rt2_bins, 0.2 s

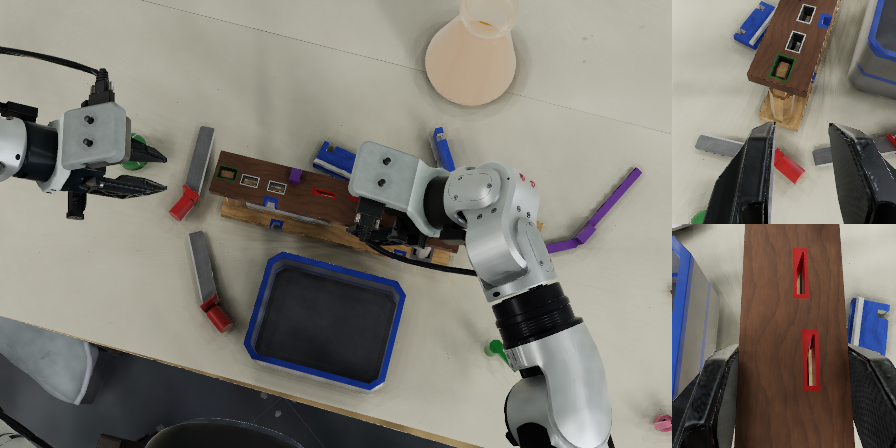R 336 -18 92, 2 70 -71, 100 -3 -1, 44. L 313 179 142, 18 -74 -65, -97 -26 2, 24. Camera 102 -44 918, 25 6 -97, 22 -98 0

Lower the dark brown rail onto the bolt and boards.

0 128 128 124 128 128 128 255 128 128 128 128 128 128 180
